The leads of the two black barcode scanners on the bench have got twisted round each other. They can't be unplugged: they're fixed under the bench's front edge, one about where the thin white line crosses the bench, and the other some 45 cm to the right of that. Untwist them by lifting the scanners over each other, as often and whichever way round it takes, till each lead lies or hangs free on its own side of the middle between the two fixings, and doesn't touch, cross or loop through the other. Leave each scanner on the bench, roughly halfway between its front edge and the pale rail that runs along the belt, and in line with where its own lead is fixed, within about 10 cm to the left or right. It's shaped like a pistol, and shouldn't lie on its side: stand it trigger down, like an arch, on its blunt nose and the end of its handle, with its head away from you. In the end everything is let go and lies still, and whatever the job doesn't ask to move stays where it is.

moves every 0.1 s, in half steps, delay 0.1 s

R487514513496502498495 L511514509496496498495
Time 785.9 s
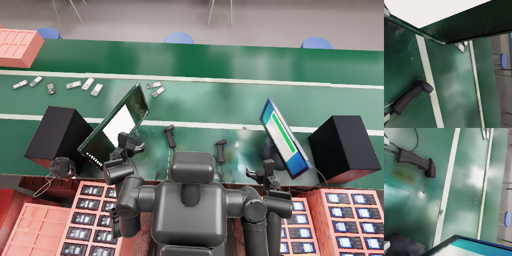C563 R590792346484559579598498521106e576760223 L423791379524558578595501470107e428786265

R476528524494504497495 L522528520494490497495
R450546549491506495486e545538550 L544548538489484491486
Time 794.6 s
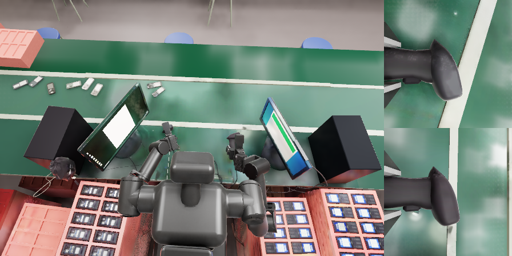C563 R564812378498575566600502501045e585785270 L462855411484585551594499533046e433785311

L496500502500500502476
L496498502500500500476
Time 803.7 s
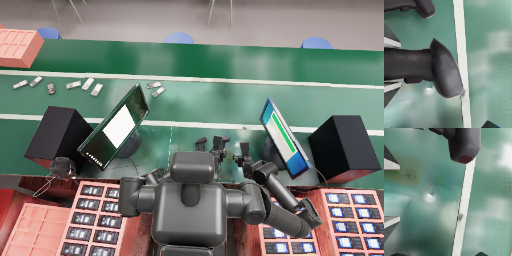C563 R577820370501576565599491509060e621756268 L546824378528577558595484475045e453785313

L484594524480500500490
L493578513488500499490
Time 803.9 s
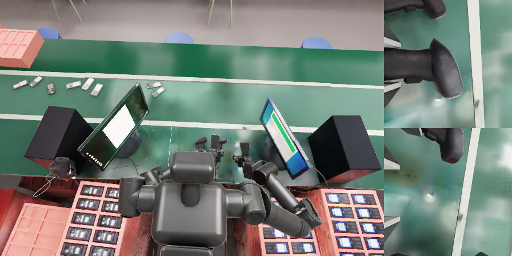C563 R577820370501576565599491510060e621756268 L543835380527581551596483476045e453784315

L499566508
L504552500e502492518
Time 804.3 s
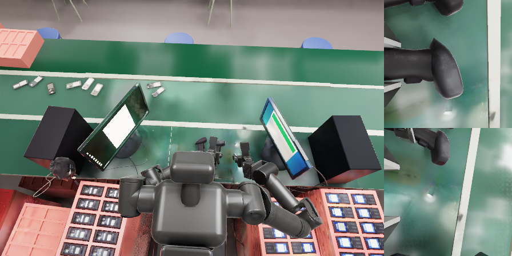C563 R577820370501576565599491510060e621756268 L543847381528583548596481477045e454783317

L500530502
L504524500
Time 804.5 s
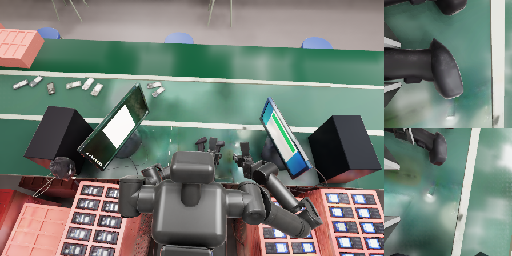C563 R577820370501576565599491510060e621756268 L542851382527583548596482477045e454783318

L506520499
L506510499498500498514e499492514
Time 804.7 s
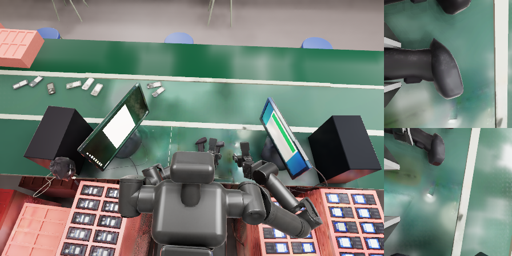C563 R577820370501576565599491510060e621756268 L542853382527583548596482477045e454783318

L506502497498500498513e496492518
L499496506502500500511
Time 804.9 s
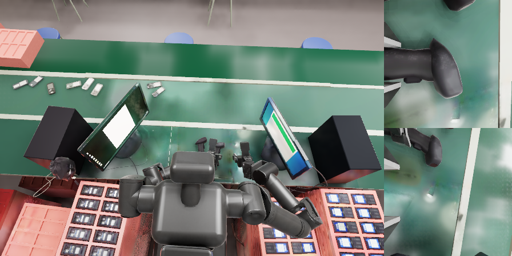C563 R577820370501576565599491510060e621756268 L543854381528584547595481477050e455782319

L496502502
hold
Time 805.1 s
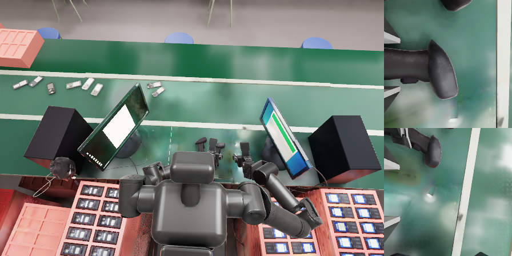C563 R577820370501576565599491510060e621756268 L543854382528583548595481477056e454782320

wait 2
L496484498
L492466497
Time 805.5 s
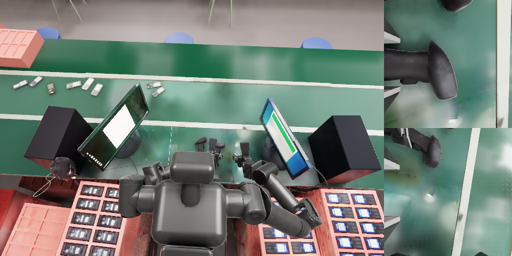C563 R577820370501576565599491510060e621756268 L543853382528583548596481477057e454782320

L488452497
L482448496
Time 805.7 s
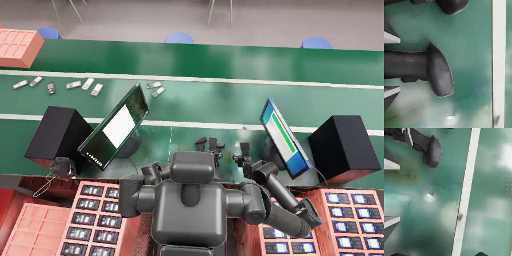C563 R577820370501576565599491510060e621756268 L542849381528583548596481477057e452782321

R480502504500500498500 L451452495502500500500
R459506510497500494500 L423462493504498500500e413500496
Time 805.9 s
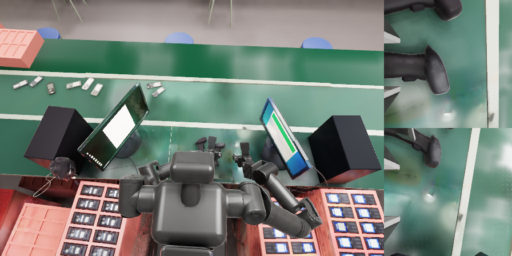C563 R577820370501576565599490509060e621757268 L540844381528583548595481477057e447782321

R421508519497500492500 L395472492504496500500e392498484
R398508530499500488500 L385470491506498499500
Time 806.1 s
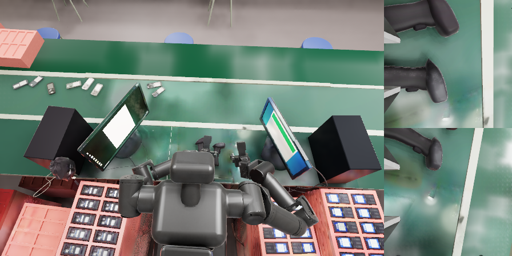C563 R573822371505577564599487509060e618762271 L532840380528582549596481478057e439782320

R377510536501498488500 L376470490506496499500
R369510538501498488500 L376472490504496500500
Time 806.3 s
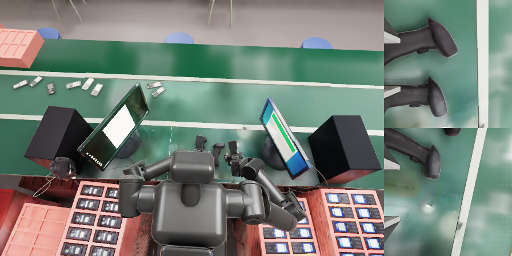C563 R563823373509577563598481508060e610770277 L520837380528581552596481478057e427781318

R367516537499500486500e364582569 L376472490504496498500
R367518537499500486500e355568562 L379470491506496497500e398470445
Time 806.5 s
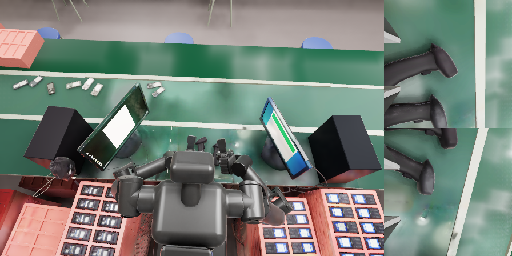C563 R551825377515576563596475508060e598779284 L508833379528580553596481479057e416779314

R368528533497498488500 L378470487506496499500e402462441
R374538532497498488500 L380472483504496500500
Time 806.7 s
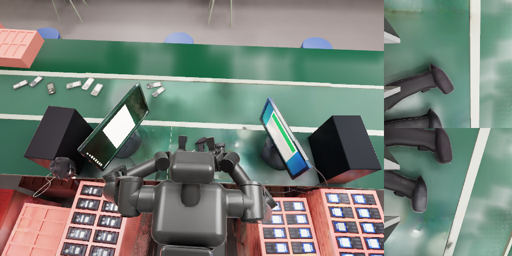C563 R539827380519576562595470508060e584785290 L496830378527578556596481480057e406775309

R384546529499498488500 L380472485504496498505
R390548524499498488500e395504542 L378470487504496498505
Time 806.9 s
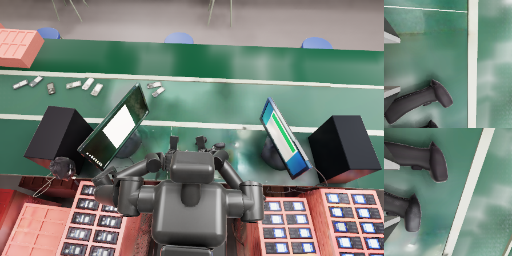C563 R528832383523575562593465508060e573787296 L485827377527577557596480481057e396769304

R419540518497498490500e421500532 L388474486504498500500
R437530510497500494500 L399476489504498502500e434422458
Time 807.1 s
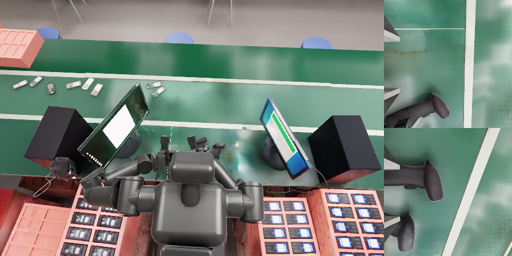C563 R518837385526575561592461508060e564788300 L473823376528576559596479482061e388761300

R473514509 L427484489e457442468
R486504501 L451490491
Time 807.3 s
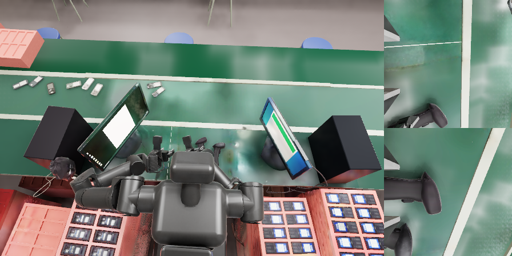C563 R513839386527575561591460508060e560787301 L464821376527575561596480482061e382754297

L479496492
Re507498507 L494498497
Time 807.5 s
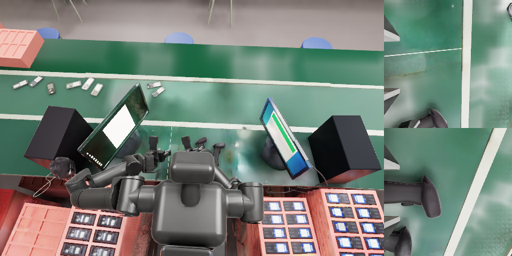C563 R513840386528575561591460508060e559787302 L460820375526575560597480483061e379751295

Re507498507
hold
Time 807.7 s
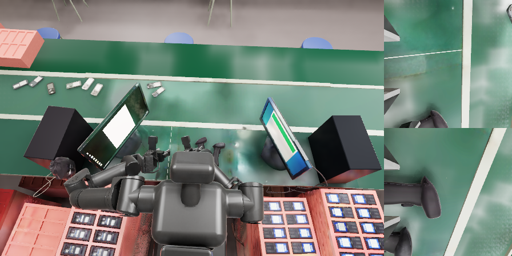C563 R512839387527575561591460508060e559787302 L459820375526575560597481483061e379750295

hold
hold
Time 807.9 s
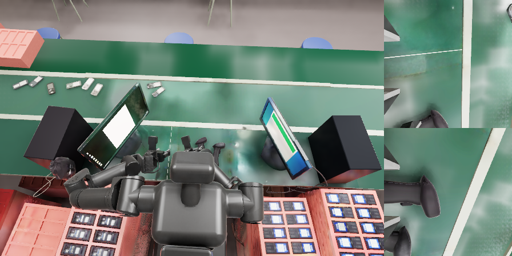C563 R513839387528574561591459508060e559787303 L460820375526575560596480483061e379750295

hold
hold
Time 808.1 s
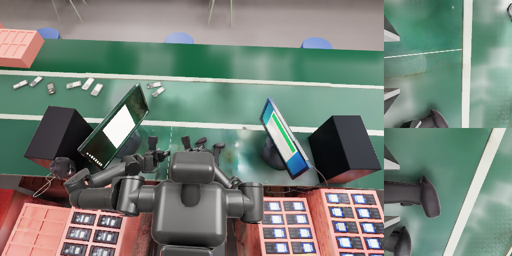C563 R512839387528574561591459508060e559787303 L460820375526575560596480483061e379750295

hold
hold
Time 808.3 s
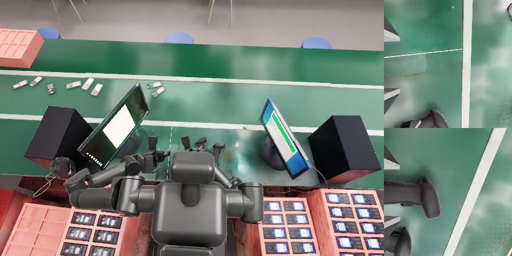C563 R512839387528574561591459508060e559787303 L460820375527575560596480482061e379750295

R506514501
R512528503
R520540504
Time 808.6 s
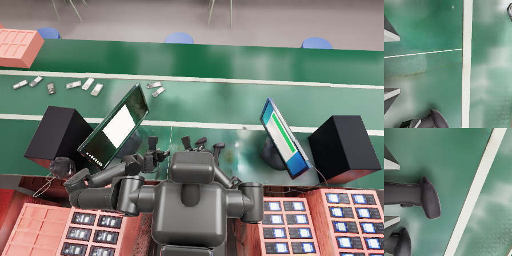C563 R513841387527574561591460508060e560787303 L460820375527575560596480482061e379750295

R523546506500502500500
R521540506500502500496
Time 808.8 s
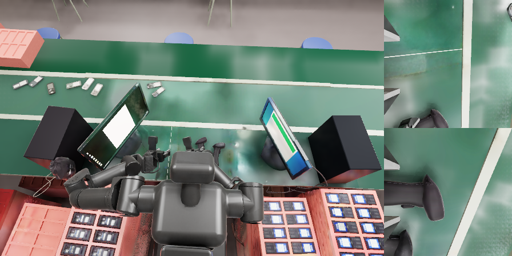C563 R515845387527574561591460508060e561787303 L460820375527575560596480482061e379750295

R516532504
R513526505500500500495e516494517
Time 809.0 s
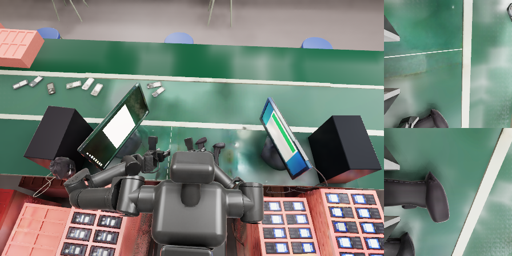C563 R517849388528575561591460507059e562787303 L460820375527575560596480482061e379750295

R513526505e518494518
R507514505500498498463
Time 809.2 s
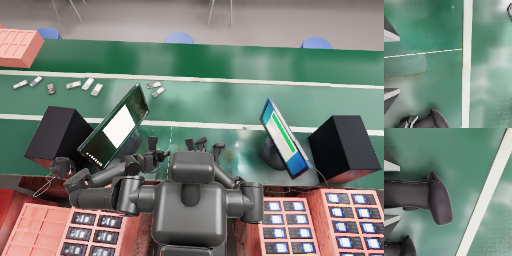C563 R518852388527575560592461507057e564786304 L460820375527575560596480482061e379750295

R496506500500500500464
R494502501500500500475
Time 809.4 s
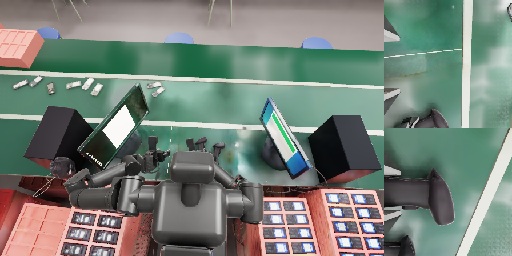C563 R519853389528575560591460507045e564786305 L460820375527575560596480482061e379750295

R496500498500500500477
R496500498500498500477
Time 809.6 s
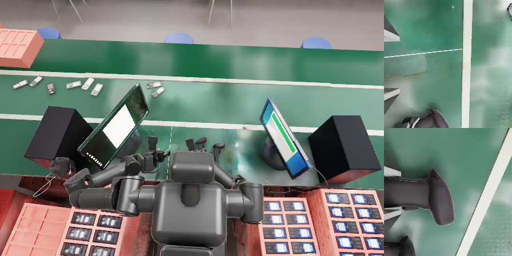C563 R519853389528574561591460507044e564786305 L460820375527575560596480482061e379750295

R496500498500498500477
R496502498
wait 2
R498478498
R498456498
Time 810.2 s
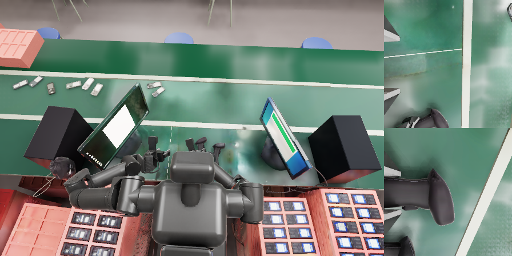C563 R518853388528575561591460508044e564786305 L460820375527575560596480482061e379750295

R504426502504502502490
R506412499506502503490
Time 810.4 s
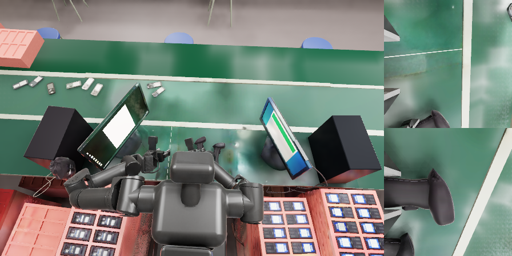C563 R517848388527575560591460509044e565786305 L460820375527575560596480482061e379750295

R503396488511500507490 L518502502502500498500
R504386478515500509490 L539504504502500496500
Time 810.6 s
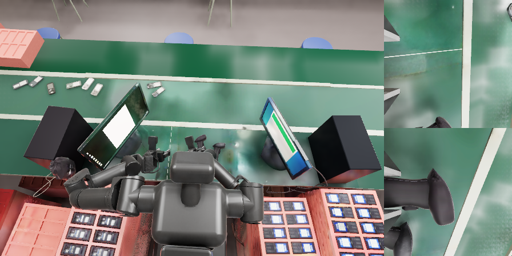C563 R517838387526574562592461508044e567786304 L460820375527575560596480482061e379751295

R503382468519500510490 L573510507499502494500
R503382464521498512490 L593512511499502494500
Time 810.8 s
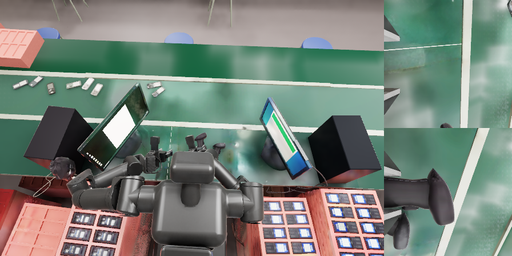C563 R517827384523571566593464507044e569787301 L465821375528575560596478482061e382755295

R504384459521496512490e500512438 L614510515501502490500
R506384459521498512490e486514433 L622510517501504490500
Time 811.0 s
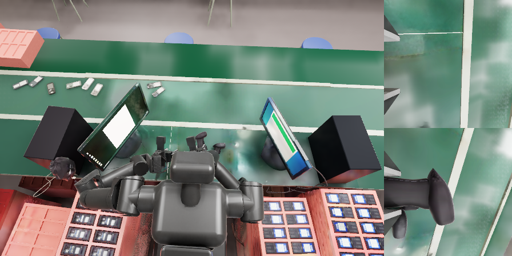C563 R517815380519567572594467506044e571788296 L475822376531574560595476481061e388762298

R514386456518500518490 L626512516499504490500
R526384459518498520490 L626512516499502490500e602576518
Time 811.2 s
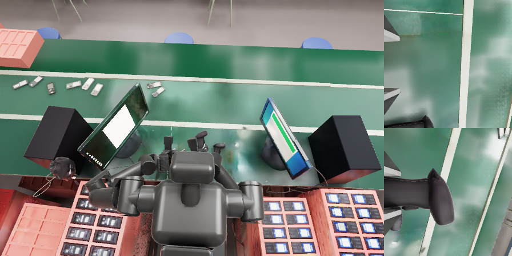C563 R517803376514563576596472505044e570789290 L487824377534573560594472480061e396770300

R553392465516498523490 L624518514501502490500e606568512
R571400467513498527490e535496446 L624524512499502488500
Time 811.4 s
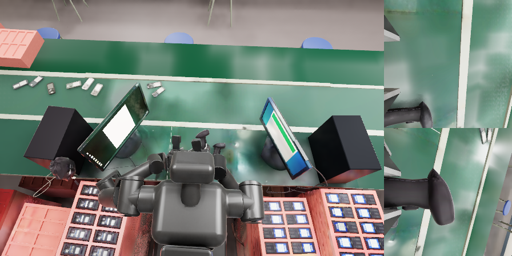C563 R519792372508559580598480506044e573789286 L499825379537571560593470479061e406777302

R598422477507498529490e563484442 L621534509497504490500
R615438481501498532490 L622534513499504490500
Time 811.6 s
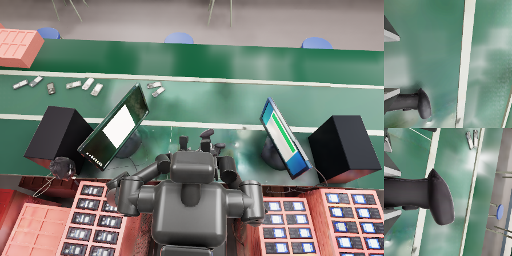C563 R525783368498557582599491509044e578788281 L511828380540570559592466479061e416782304

R636458491497500528490 L614540511501504492500
R642472499492500527490 L605544510499504492500e595520509
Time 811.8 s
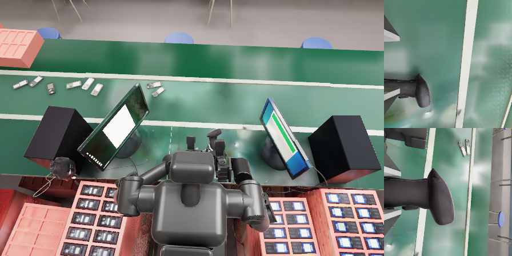C563 R535777366487557581599505512044e588784274 L522832381543569558590463477061e425785306

R649484500490500525490 L579536507499502494500e573512507
R649490502490502525490 L557526505
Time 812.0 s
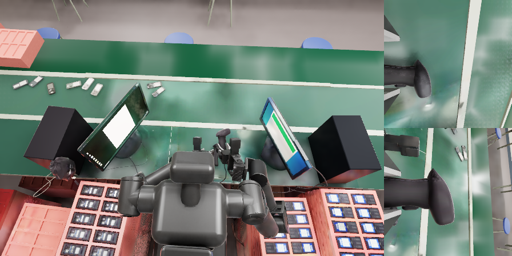C563 R547774366478558578597517516044e597778267 L531837382545568558589461476061e433787306

R641494501490502525490 L528514503
R631492502490500523490 L512502501
